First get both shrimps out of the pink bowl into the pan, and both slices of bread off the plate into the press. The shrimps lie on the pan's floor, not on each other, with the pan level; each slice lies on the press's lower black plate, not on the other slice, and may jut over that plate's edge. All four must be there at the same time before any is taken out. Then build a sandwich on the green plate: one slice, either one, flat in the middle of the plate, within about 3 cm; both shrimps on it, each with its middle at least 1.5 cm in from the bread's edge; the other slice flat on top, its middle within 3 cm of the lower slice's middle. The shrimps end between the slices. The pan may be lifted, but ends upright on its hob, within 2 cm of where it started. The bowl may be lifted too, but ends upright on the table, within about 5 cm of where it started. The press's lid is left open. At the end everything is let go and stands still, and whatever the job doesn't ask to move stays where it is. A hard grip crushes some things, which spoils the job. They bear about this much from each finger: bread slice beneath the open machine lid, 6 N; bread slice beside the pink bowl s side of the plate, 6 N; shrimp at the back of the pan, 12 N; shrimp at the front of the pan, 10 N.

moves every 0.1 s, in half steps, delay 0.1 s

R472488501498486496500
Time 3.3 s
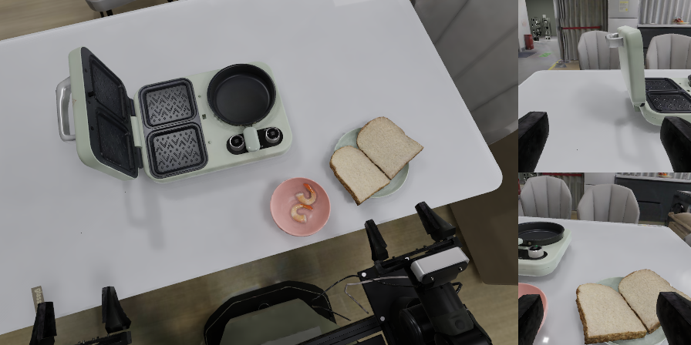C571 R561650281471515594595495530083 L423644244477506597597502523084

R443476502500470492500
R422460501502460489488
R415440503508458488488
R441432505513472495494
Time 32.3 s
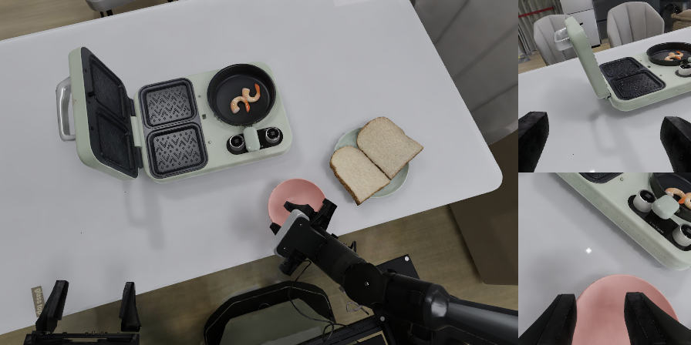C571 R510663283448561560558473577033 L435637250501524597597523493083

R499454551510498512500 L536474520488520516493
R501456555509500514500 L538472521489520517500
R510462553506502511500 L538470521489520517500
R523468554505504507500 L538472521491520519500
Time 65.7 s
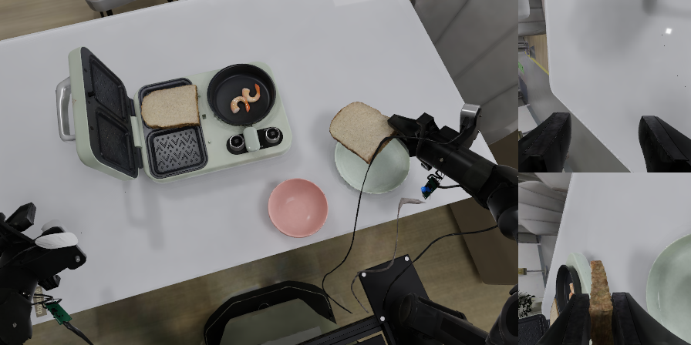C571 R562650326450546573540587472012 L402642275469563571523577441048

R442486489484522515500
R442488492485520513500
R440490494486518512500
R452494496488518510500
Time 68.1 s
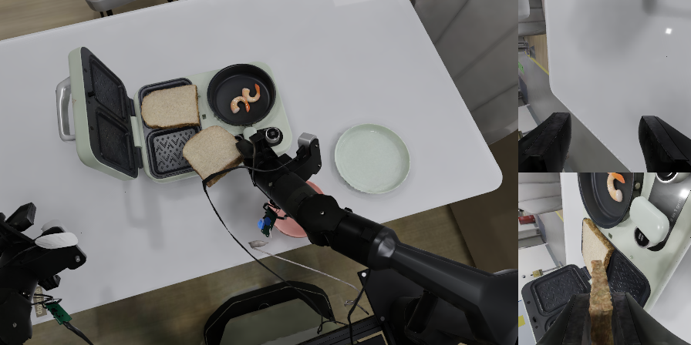C571 R488646310447551568521586453012 L402642275469563571523577441048

R465498520521522489500
R458498519524524489500
R453496519525526491500
R467490518525522491500
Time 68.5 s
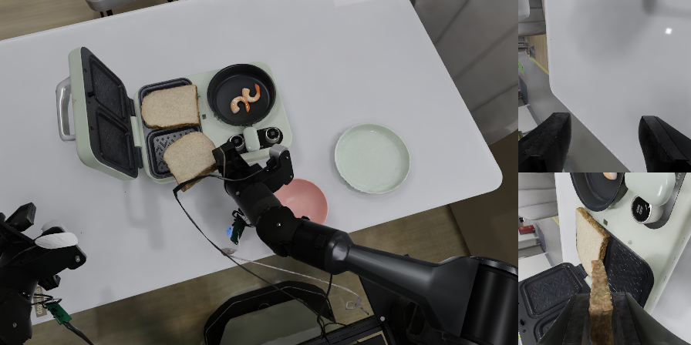C571 R477650309452552571519585451012 L402642275469563571523577441048

R478484521528520490500
R484478523529520492500
R487474523531520493500
R491470522531518493500
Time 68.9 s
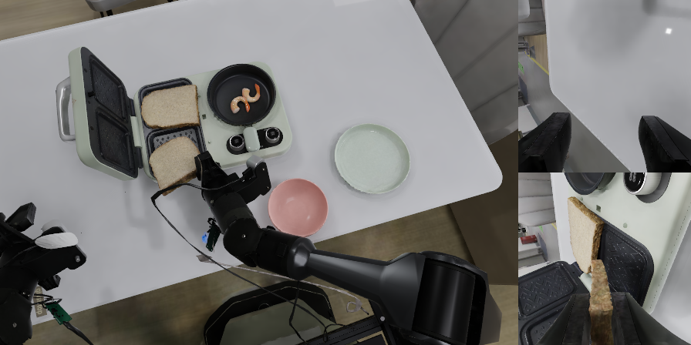C571 R469655307457551574517585451012 L402642275469563571523577441048

R498466523529516492500
R504460525529516492500
R505458527529514492500
R508456527531514493500
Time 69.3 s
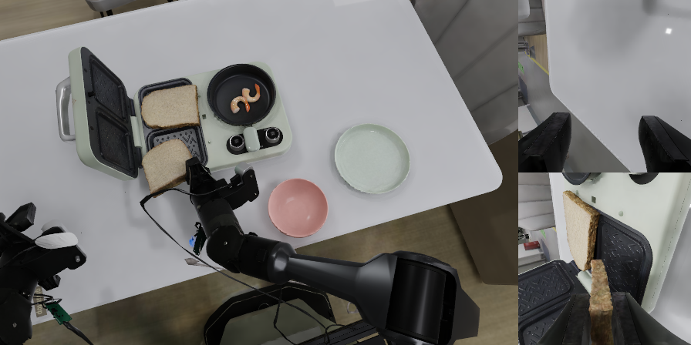C571 R465657306459551576515586451012 L402642275469563571523577441048

R507458525531514493500
R508456524531514493500
R512452525529512492500
R519448526529512492500
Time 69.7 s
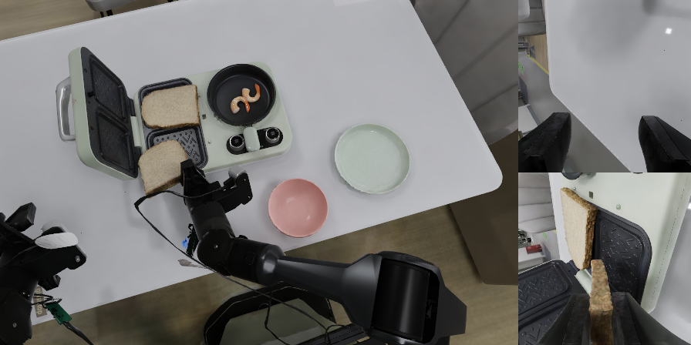C571 R462659306461550577514586451012 L402642275469563571523577441048

R524446527529510492500
R524448527529510492500
R524448527529510492500
R524448527529510492500
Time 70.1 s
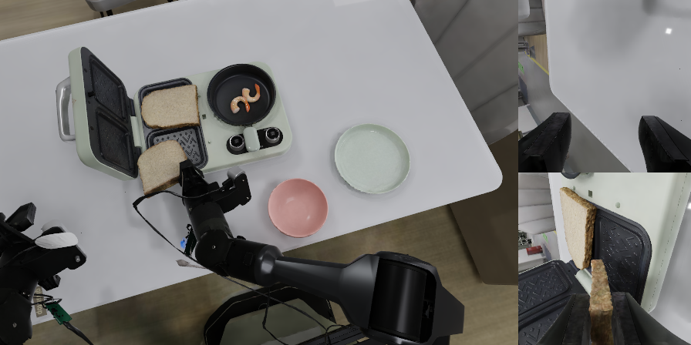C571 R462658306462550578514586452012 L402642275469563571523577441048

R522450526528508493500
R518458522522506494500
R515466516518506495500
R513474512513506498500
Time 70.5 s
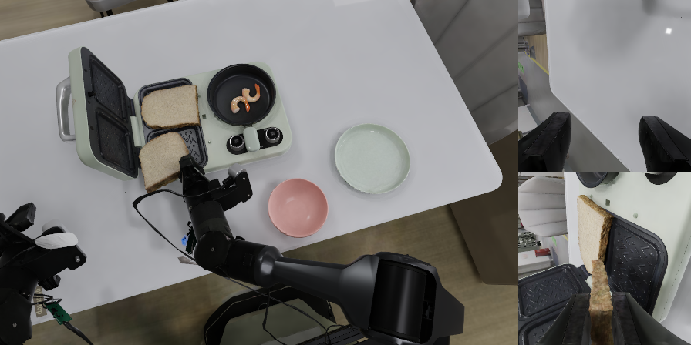C571 R463655309464544583516590459012 L402642275469563571523577441048

R509482508508504500500
R504490504
R501496501
hold
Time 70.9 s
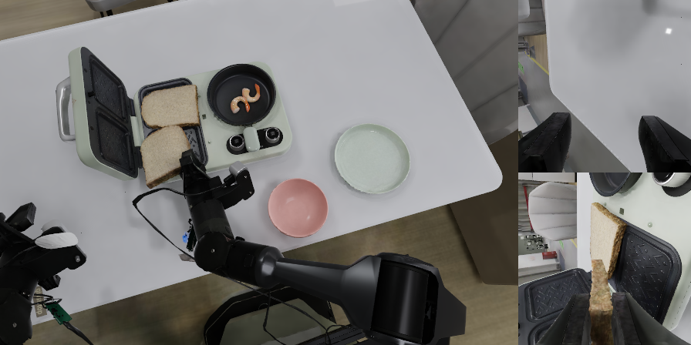C571 R464652310466541585516591463012 L402642275469563571523577441048

hold
hold
R500522508
R502542518
R502556518
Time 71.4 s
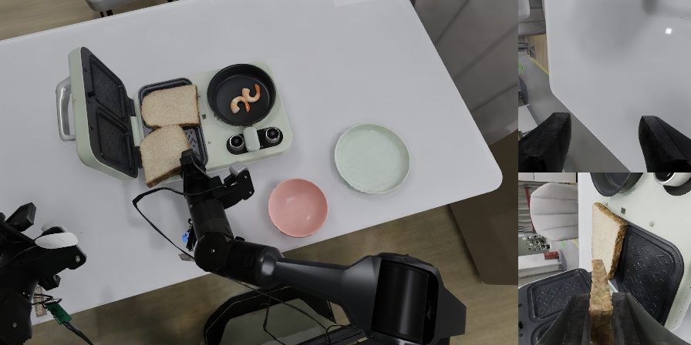C571 R464652310465539585514592463012 L402642275469563571523577441048

R503568517497500494500
R503562511494500495507
R503550506494498495507
R506548503493500493511
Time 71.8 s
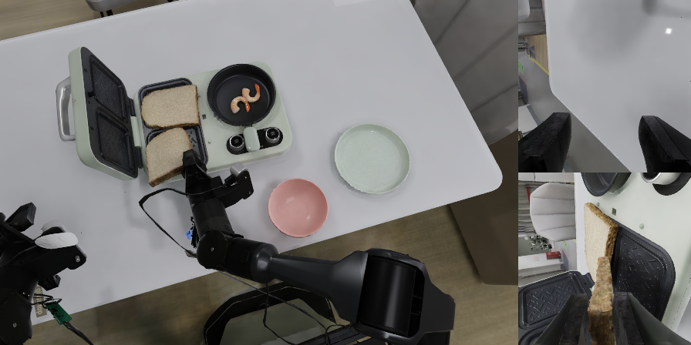C571 R464658311465539585513592463016 L402642275469563571523577441048

R509552503488500492508
R509560503485500489500
R508566500483500489500
R514564491484500488513
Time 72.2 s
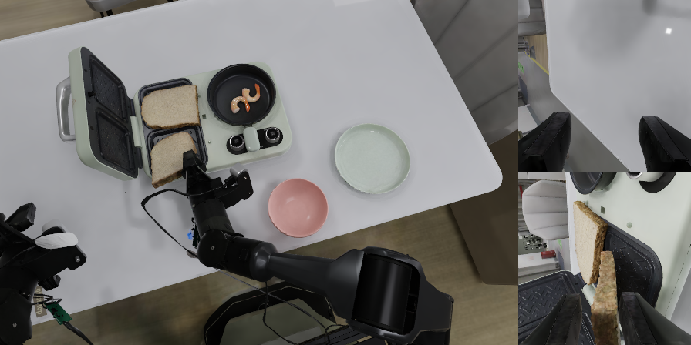C571 R463661311465543583515590460025 L402642275469563571523577441048

R518556481485500489513
R523540469488500492506
R523526464493500493500
R520512461493502496500
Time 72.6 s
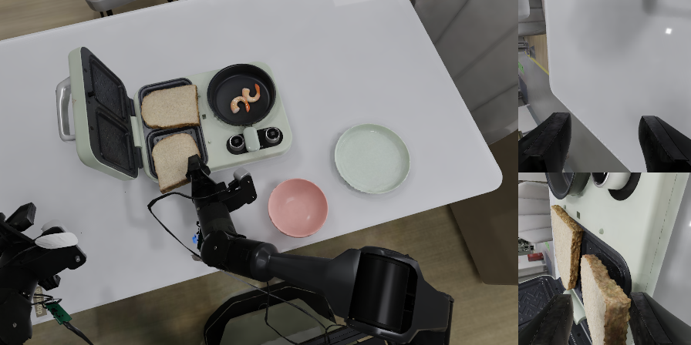C571 R466667309467548581518588456038 L402642275469563571523577441048

R520488464
R524472468497504497500
R522482479
R518500489497502494500
